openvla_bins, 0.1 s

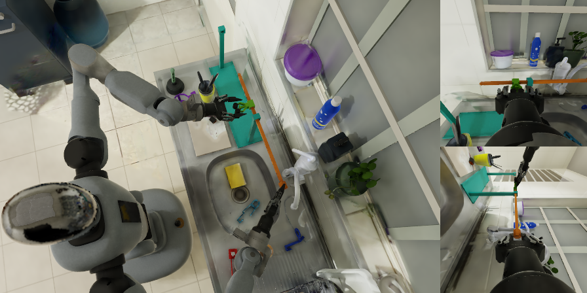R 229 150 1138, 46 -85 25, -1 -29 -96, 26. L 88 -157 1218, 90 -12 42, 26 92 -29, 62. Camera 1444, 0 -29 -96

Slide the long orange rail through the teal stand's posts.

128 128 128 128 128 128 0 127 129 127 128 128 128 169
